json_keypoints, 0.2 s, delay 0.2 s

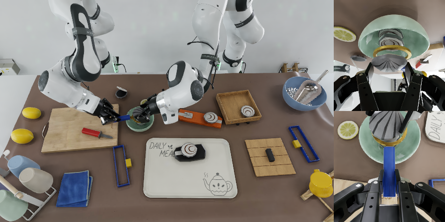R 501 -243 90, -11 56 -82, 98 20 1, 20. L 475 -144 94, -25 -66 -71, 94 -34 -1, 64. Camera 1044 -44 891, -58 3 -81, 3 100 1
{"right": {"points": [513.9, -310.6, 188.5, 481.4, -247.2, 89.9, 520.4, -239.3, 90.2]}, "left": {"points": [505.4, -64.6, 178.6, 514.6, -158.3, 93.3, 436.1, -129.5, 94.2]}}

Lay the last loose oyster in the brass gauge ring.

{"right": {"points": [514.2, -310.6, 188.9, 491.1, -245.2, 90.4, 511.0, -241.2, 90.5]}, "left": {"points": [507.6, -65.1, 177.4, 498.5, -152.3, 92.7, 458.2, -137.6, 92.8]}}
